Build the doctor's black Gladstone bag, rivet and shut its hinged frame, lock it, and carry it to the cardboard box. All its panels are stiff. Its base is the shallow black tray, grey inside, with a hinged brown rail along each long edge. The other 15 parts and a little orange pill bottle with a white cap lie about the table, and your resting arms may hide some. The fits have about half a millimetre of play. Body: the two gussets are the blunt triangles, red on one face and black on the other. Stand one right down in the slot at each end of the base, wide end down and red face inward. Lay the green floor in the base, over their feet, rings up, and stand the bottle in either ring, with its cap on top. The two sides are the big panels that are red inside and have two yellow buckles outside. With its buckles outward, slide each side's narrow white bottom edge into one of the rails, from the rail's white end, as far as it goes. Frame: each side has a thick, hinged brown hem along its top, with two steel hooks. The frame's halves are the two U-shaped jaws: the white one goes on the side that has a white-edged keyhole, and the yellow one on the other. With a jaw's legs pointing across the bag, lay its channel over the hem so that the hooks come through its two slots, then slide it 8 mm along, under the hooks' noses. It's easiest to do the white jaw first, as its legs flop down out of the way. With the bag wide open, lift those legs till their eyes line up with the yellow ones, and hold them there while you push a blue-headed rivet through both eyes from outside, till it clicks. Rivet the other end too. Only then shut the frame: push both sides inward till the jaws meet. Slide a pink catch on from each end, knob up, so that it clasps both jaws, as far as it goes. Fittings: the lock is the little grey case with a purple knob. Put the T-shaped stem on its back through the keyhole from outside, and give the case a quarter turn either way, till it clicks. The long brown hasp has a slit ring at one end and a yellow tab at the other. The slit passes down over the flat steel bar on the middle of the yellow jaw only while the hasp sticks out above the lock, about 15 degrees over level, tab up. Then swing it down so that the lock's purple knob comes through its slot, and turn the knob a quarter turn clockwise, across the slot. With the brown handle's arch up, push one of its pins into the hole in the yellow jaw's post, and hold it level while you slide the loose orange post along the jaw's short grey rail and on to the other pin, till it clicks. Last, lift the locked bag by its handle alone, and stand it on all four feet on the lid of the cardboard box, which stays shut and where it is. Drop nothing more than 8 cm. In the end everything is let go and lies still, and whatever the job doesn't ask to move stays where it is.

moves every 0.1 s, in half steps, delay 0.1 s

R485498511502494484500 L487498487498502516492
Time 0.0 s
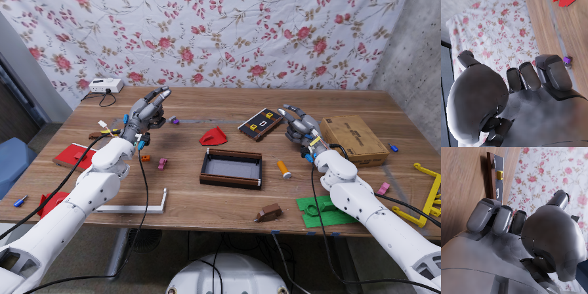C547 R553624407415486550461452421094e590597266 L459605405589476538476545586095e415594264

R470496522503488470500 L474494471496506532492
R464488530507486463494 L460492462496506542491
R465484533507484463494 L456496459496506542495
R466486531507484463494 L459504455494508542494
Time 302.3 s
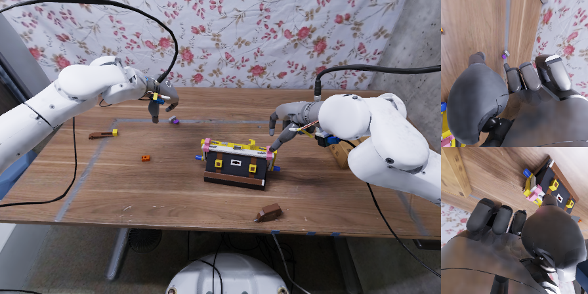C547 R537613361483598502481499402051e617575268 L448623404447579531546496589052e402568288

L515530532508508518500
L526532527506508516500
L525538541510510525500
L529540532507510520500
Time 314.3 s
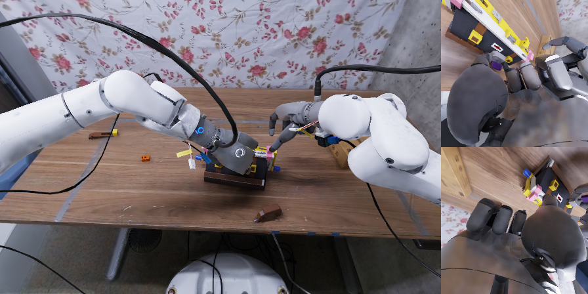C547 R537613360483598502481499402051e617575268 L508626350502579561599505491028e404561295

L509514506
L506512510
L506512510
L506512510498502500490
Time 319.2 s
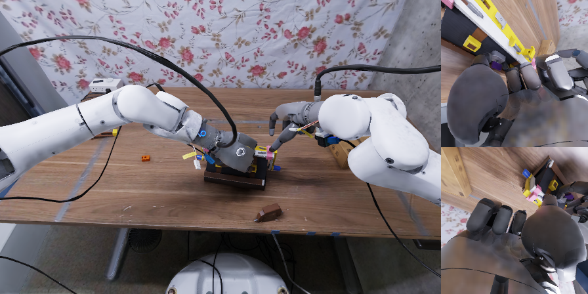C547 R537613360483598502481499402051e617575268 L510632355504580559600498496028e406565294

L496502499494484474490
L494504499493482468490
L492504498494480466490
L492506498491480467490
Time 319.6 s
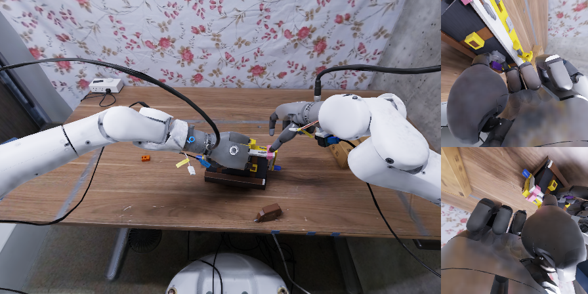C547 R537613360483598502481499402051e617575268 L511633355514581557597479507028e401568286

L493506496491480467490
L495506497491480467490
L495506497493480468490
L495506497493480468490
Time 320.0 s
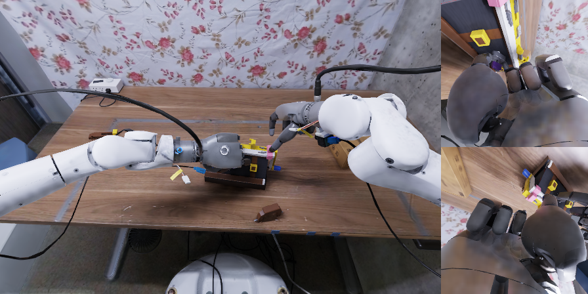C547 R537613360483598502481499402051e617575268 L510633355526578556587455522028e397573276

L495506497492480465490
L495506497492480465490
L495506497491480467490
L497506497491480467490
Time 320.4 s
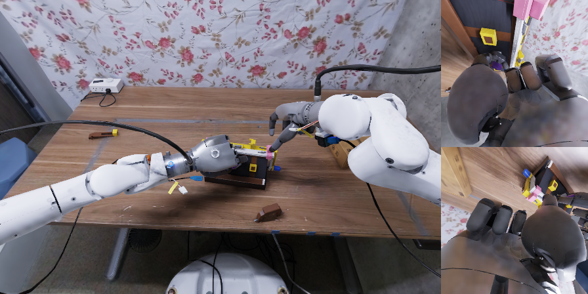C547 R537613360483598502481499402051e617575268 L510633355535574557572440534028e397578269

L499506498493478468490
L499508498494478466490
L499506496492480465490
L499506498492480465490
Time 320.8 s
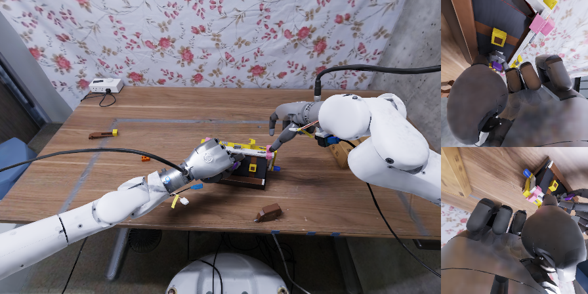C547 R537613360483598502481499402051e617575268 L510633355543568559551427546028e401584261

L500506498494480466490
L500506498494480466490
L500506498492480465490
L501506496491480467490
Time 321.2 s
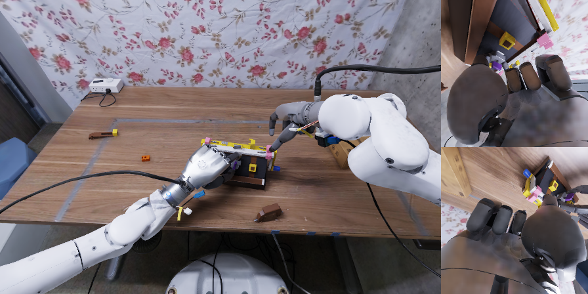C547 R537613360483598502481499402051e617575268 L510633355551558563523420555028e407591255

L500506498494488480490
L500504498498494493490
hold
hold
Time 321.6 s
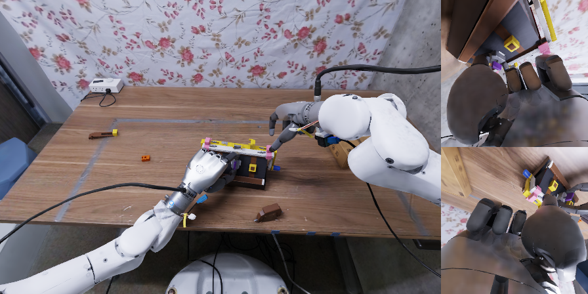C547 R537613360483598502481499402051e617575268 L510634355552555565513419558028e411595252

hold
hold
L500502498500500500520
L500502498500500500520
L500502500500500500517
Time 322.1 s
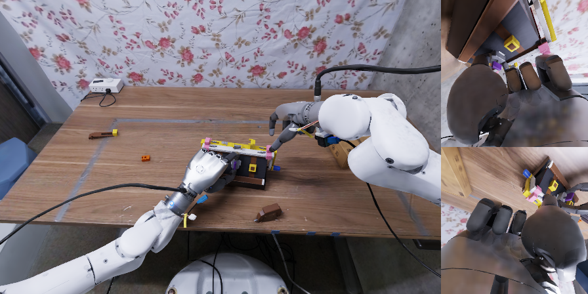C547 R537613360483598502481499402051e617575268 L510634355552555565512420558034e411595252

hold
hold
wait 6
L484482480
L470466462
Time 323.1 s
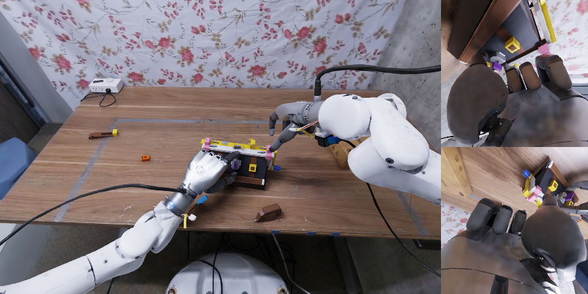C547 R537613360483598502481499402051e617575268 L510632354552555565512419558042e409593251

L446456467495496505500
L431452479489492510500
L429454506488490514500
L435466521488488518500
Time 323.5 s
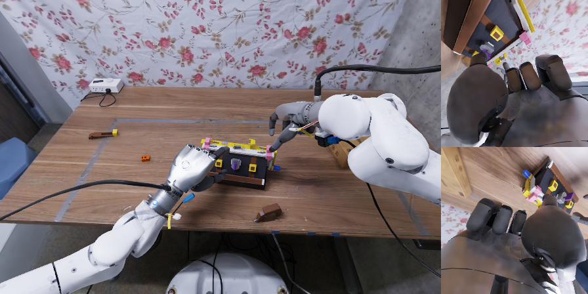C547 R537613360483598502481499402051e617575268 L500624351548559565513422562042e400587246

L439470533488488518500
L462476520493492511500
L458488523491492512500
L448498529486488515500
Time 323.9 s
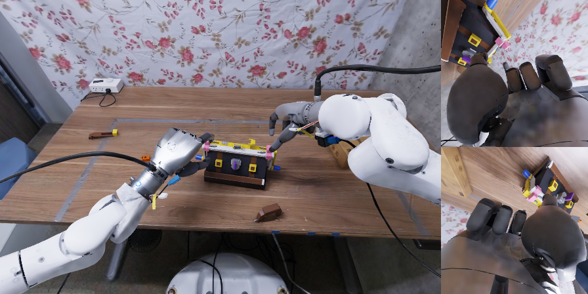C547 R537613360483598502481499402051e617575268 L490619356537568563515428568042e392579246

L434492542488486518500
L461492526493492511500
L460494528493492513500
L449500533488488516500
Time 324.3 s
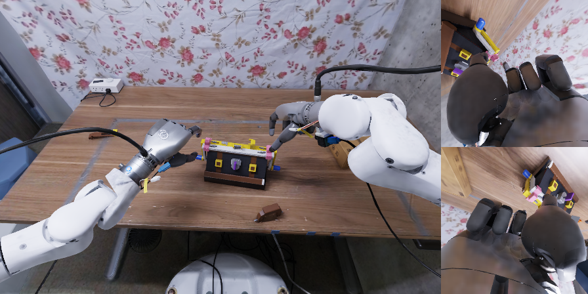C547 R537613360483598502481499402052e617575268 L481619362525576560516436575042e389573248

L436496544488486518500
L438496545488486518500
L438498545488486518500
L440496543488486518500e499494514
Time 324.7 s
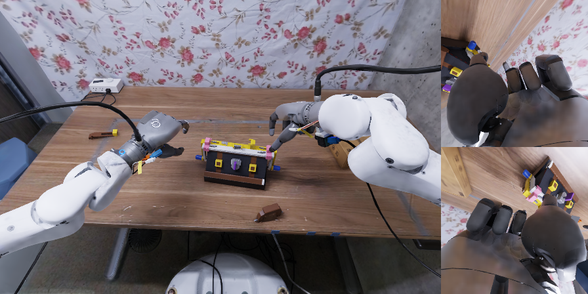C547 R537613360483598502481499402052e617575268 L469621369511584553515446583042e387569251

L438496545488484518500e502498517
L437498547488484518500
L442502546488486518500
L441500548488486518500
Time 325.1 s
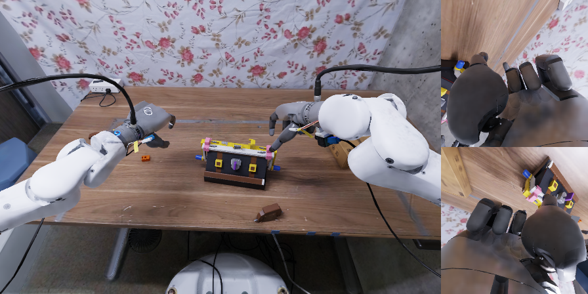C547 R537613360483598502481499402052e617575268 L455622378492590543512458590042e387568255

L441502548488484518500
L441500548488484516500
L444502546488486516500
L441502548488486516500
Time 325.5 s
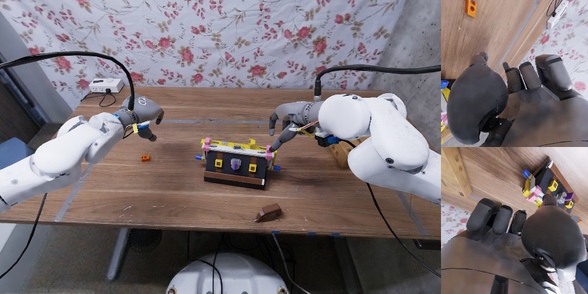C547 R537613360483598502481499402052e617575268 L445624385479592534508467594042e388568261

L443504548488486516500
L443504548488484516500
L443506548488484518500
L445508549486486517500
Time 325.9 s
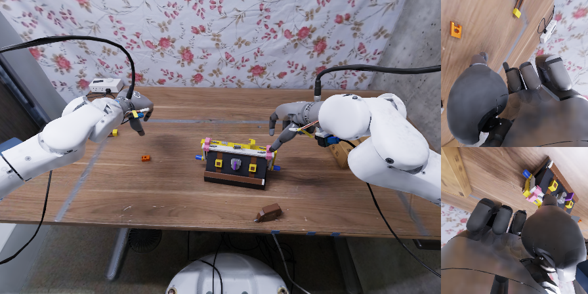C547 R537613360483598502481499402052e617575268 L431627394463591520500479598042e392569270

L469500534492492508500
L467500533494492509505
L454512536490488514505
L443520542486484515500
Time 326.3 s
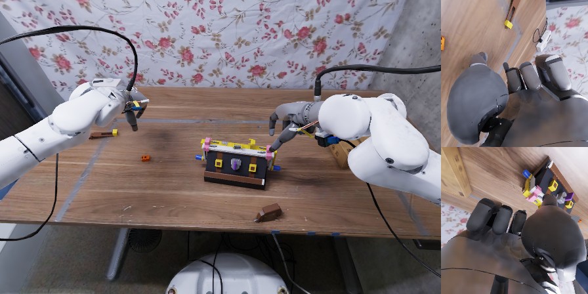C547 R537613360483598502481499402052e617575268 L424629400455589512496485599045e395569277

L467508533492490508500
L468512531494492509500
L457526533491490512500
L450534535487488513500
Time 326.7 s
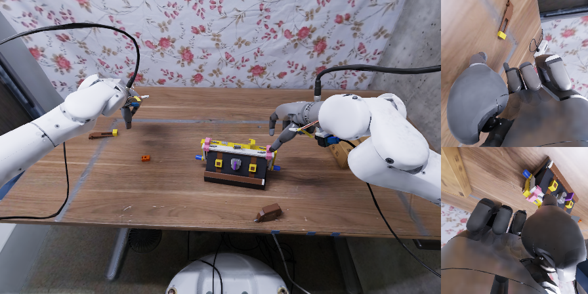C547 R537613360483598502481499402052e617575268 L413634407446584501488492599046e402569287

L470520530491492510500
L479516526494492507500
L481522520494494507500
L482524516494494507500
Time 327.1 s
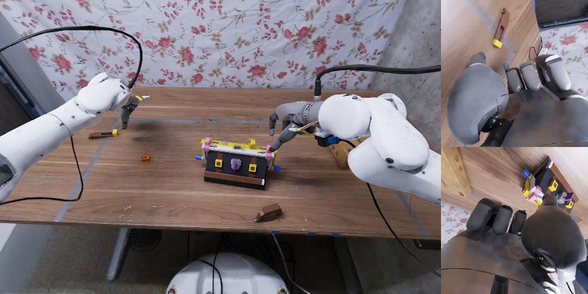C547 R537613360483598502481499402052e617575268 L407638411442581494484496599046e408569293

L488518514497496505500
L491512512
L491510510498498501500
L490510508497496503500
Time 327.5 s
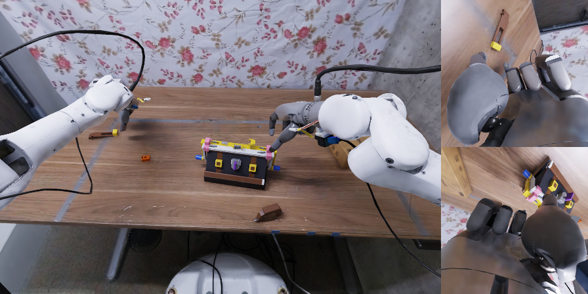C547 R537613360483598502481499402052e617575268 L404642413440579490481498598046e412568297

L494508509
L496508507498498501500
L492508506497498503500
L494504507
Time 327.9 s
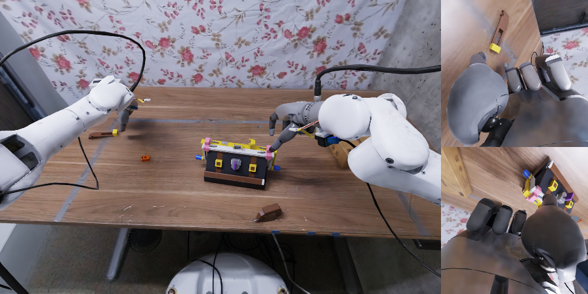C547 R537613360483598502481499402052e617575268 L402645415438577487479500598046e415568300

L501502504
hold
hold
hold
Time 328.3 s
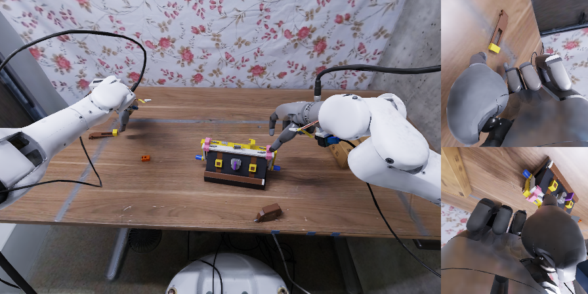C547 R537613360483598502481499402052e617575268 L402645415438577487479500598046e417568301

hold
L488514499
L478524497
L473528493498498500500
L481524493
L487520495498498500491
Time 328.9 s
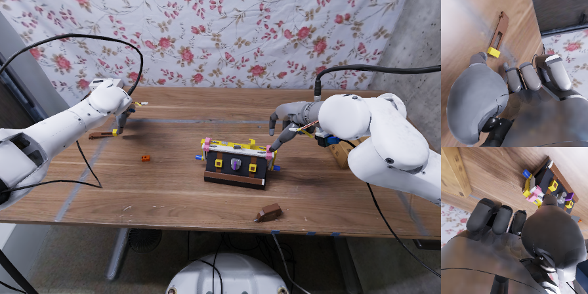C547 R537613360483598502481499402052e617575268 L398648415438577487479500598046e417568301

L490514498500498500491
L490512498
L490512498
L493510496
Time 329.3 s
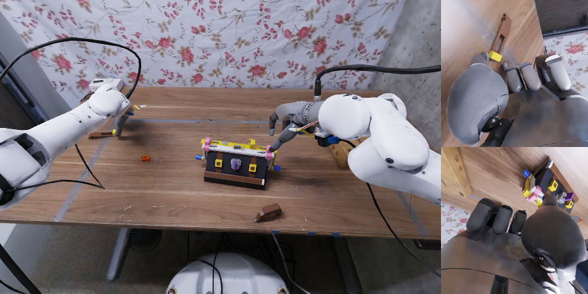C547 R537613360483598502481499402052e617575268 L396651415438577486478500598039e419568302

L495510497500500500488
L495514497500500500488
L495512497498500500469
L499508496498500500474
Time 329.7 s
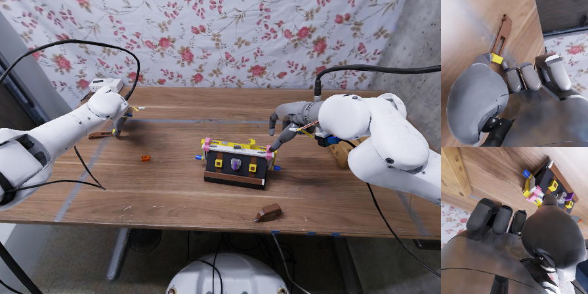C547 R537613360483598502481499402052e617575268 L395653415438577486478499598024e419568302

L501504496500500500482
L501504496500500500482
L499504496498500500482
L497504495
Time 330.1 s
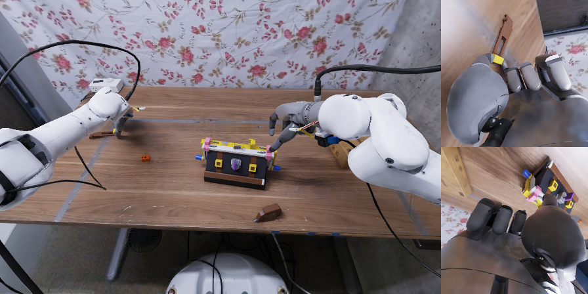C547 R537613360483598502481499402052e617575268 L395653415438577487478499598021e419568302

L497504497
L499504498
L499502498
hold
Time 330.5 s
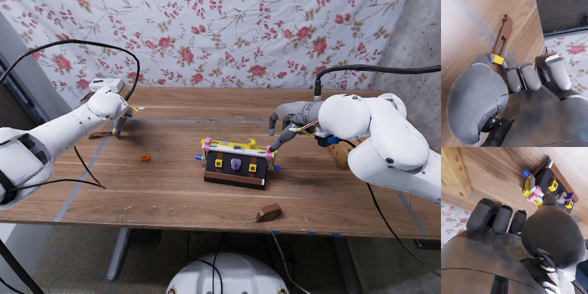C547 R537613360483598502481499402052e616575268 L395653415438577486478500598021e419568302

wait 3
R480492522495494513500 L503472497
R459486542488488526500 L503442497
R476484541493494519500 L501448506
R480482540494496517500 L515450508502512499490
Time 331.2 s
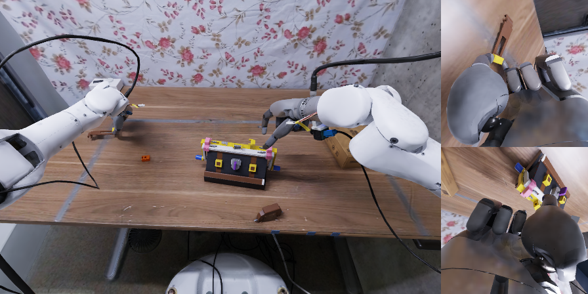C547 R533612364474596495487492401052e615576270 L396648413438577485478502598021e416567300

R468486538491492522500 L539448499499522496490
R469482542491492522500 L541442502501522496490
R472480547491492522500 L539446499501522496490
R466482547490490524500 L550452496498526493490
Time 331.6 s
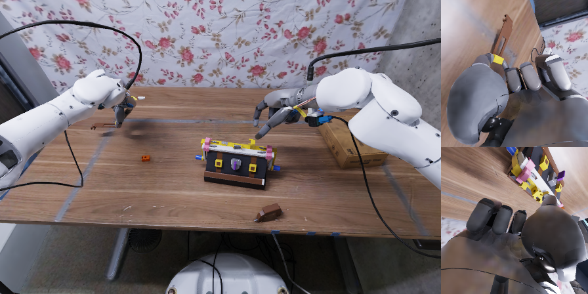C547 R527610370461591487495483402052e611578274 L403640412439579492491504600021e409565297

R471484544491492522500 L548456497499524494490
R483488527495496513500 L547452501499524496490
R495492511 L553448500499528494490
R498496501 L550450504501526494490
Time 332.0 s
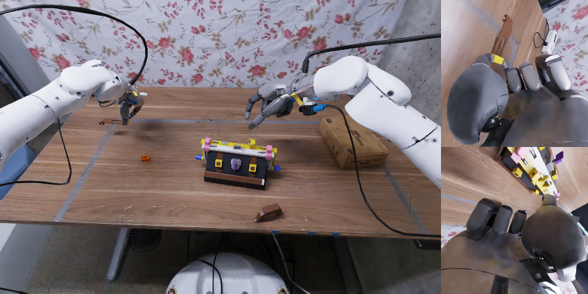C547 R522608377451585480501478402052e607579279 L414634410442581499509508599021e404562295

L546448505501524494490
L553448500499528494490
L550450504499526494490
L550448504501524494490
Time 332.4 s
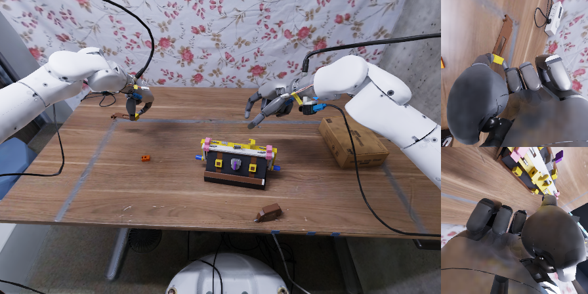C547 R522608377451585480502478402052e607579279 L425627408446584507528511595021e402558295

L556448499499526494490
L552454498499524494490
L550452496499524494490
L558454489499528494490
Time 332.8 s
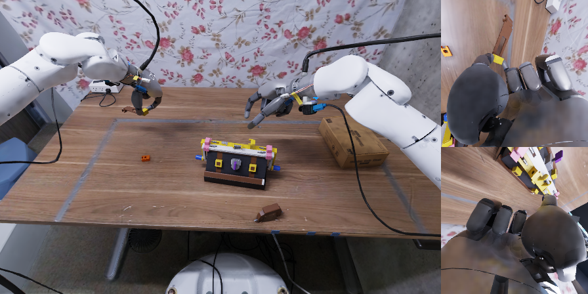C547 R522608377451585480502478402052e607579279 L435621405451586513545512589021e402555297

L553460492499526494490
L554460488499524494490
L560462481500526492490
L558464483500526492490
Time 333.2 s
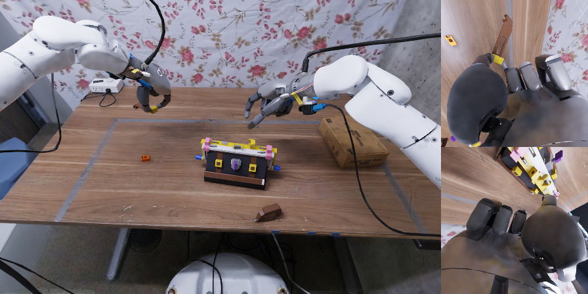C547 R522608377451585480502478402052e607579279 L445615401458589519561512579021e402551299

L557466479499526494490
L559466475498526493490
L557468475498526493490
L558470473499526494490
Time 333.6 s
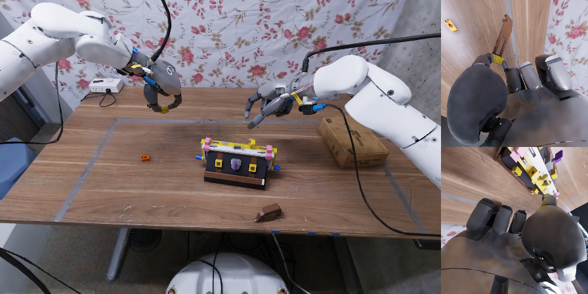C547 R522608377451585480502478402052e607579279 L456611395466591523575512566021e403549301

L559472467499526494490
L560474465498526493490
L560476463498526493490
L559478461498526491490
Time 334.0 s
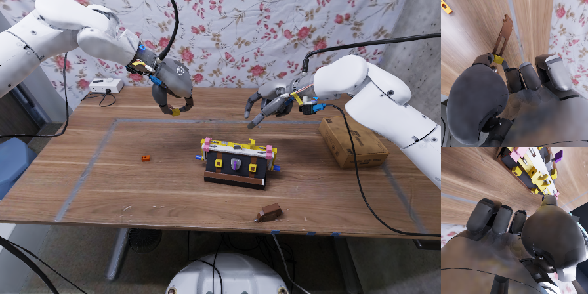C547 R522608377451585480502478402052e607579279 L467607386475593526587510549021e405547303

L557480458498526491490
L556482456498526493490e501480506
L556482454499526494490e500478508
L553482451499526496490
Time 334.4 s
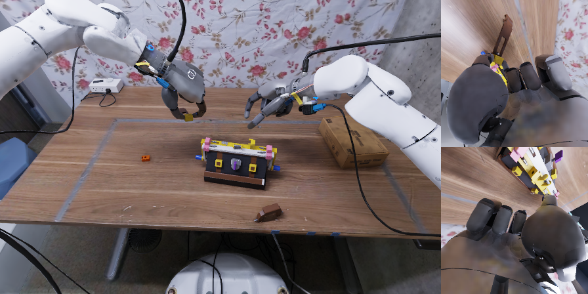C547 R522608377451585480502478402052e607579279 L479605376485595526594506532021e406546304

L531488473501516496490
L536488472499516496490
L545488459497522495490e504482509
L558486448498526493490e507478512
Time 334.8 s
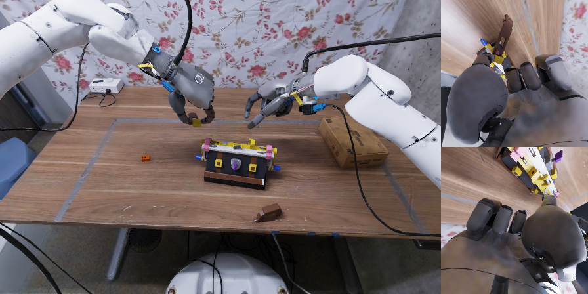C547 R522608377451585480502478402052e607579279 L484604369489596526597505522021e407545305

L536488470501516496490
L536488472501516496490
L545488459499522496490
L558486446498528493490e515478516
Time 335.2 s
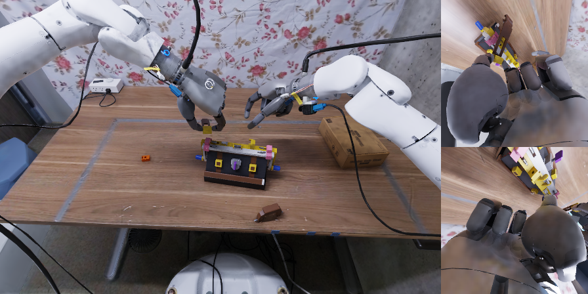C547 R522608377451585480502478402052e607579279 L492603361495597525600503509021e408543307

L543488467499518494490e505470512
L534490471501516496490
L535488467501518496490
L540490460499520496490
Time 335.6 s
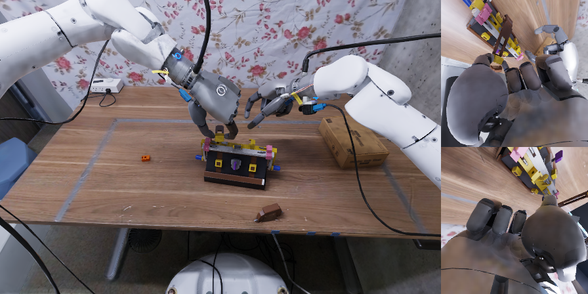C547 R522608377451585480502478402052e607579279 L500602352503597522600499493021e410539309

L539490468499516496490e513476513
L530492476499512496490e508468510
L516500485502508499490
L512506495502506500490
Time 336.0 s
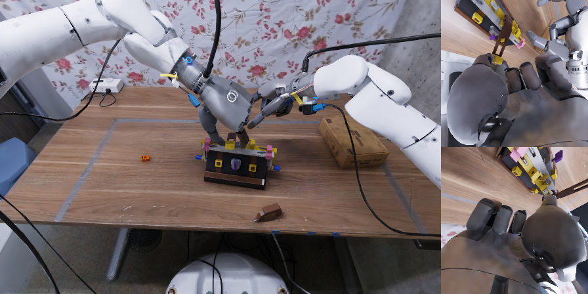C547 R522608377451585480502478402052e607579279 L506602347507598521599496485021e413537311

L510510492
L512510495500504498490e501484502
L510510494e500480502
L503508495502504500490
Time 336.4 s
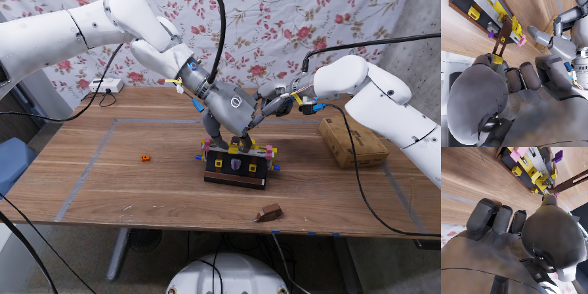C547 R522608377451585480502478402052e607579279 L507605345508598520598496483021e413537312

L505504497
L506500499
L506498499
L504498501e500486502
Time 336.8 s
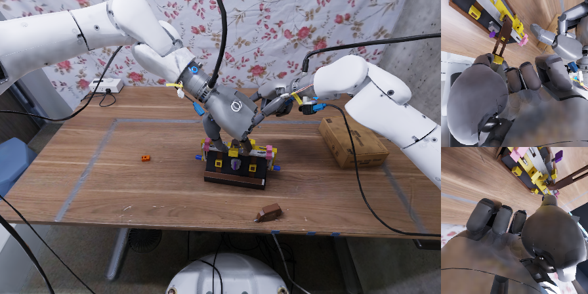C547 R522608377451585480502478402052e607579279 L507606345507598520598496482021e413535312

L504498501e500486502
L502494500
L503494503
L501496502
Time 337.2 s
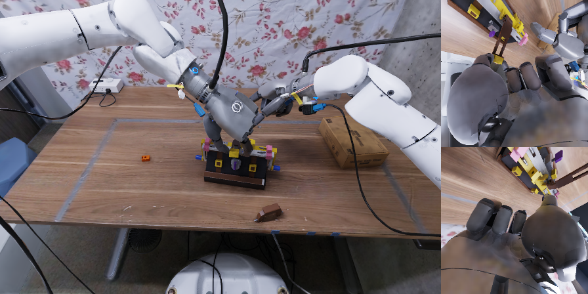C547 R522608377451585480502478402052e607579279 L508606344508598520598496482021e413534312

hold
hold
hold
hold
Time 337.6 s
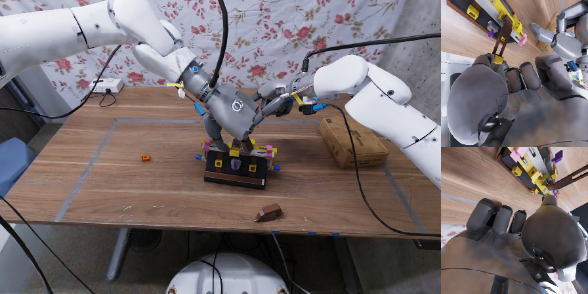C547 R522608377451585480502478402052e607579279 L508606345508598520598496482021e413534312

hold
L502504499500502500490
L503506497502504500490
L503506497
L503502497
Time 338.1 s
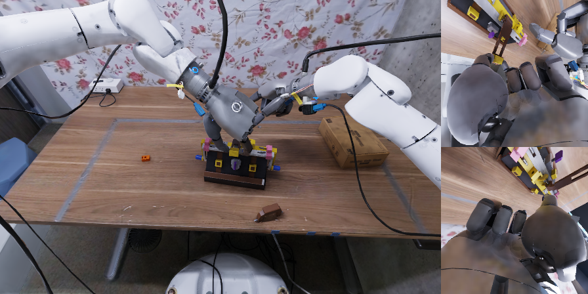C547 R522608377451585480502478402052e607579279 L508606345508597521598496481021e413534312

L503502497
L503502497
L503502497
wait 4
L500502500
L500506500
L500508500
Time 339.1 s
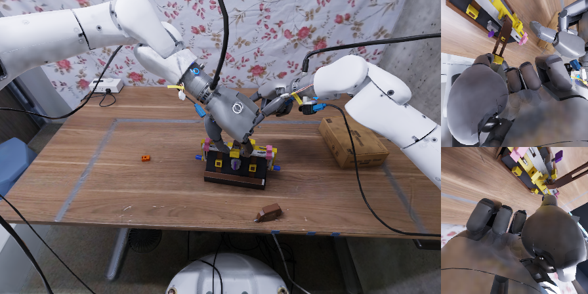C547 R522608377451585480502478402052e607579279 L508607344508597521598496480021e413534312

L500506500
L500504500e503482503
L498504500e501480502
L500500500
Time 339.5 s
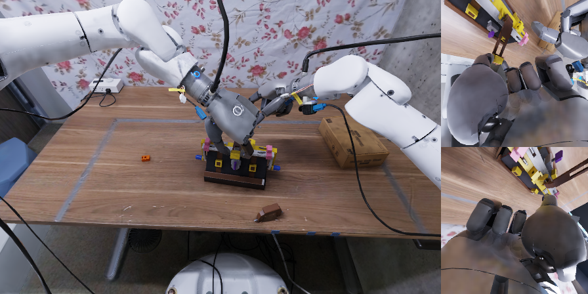C547 R522608377451585480502478402052e607579279 L509608344508597521598496480021e414534312

L500500500
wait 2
L498496500498500500490
L498494500496500501490
L498496501
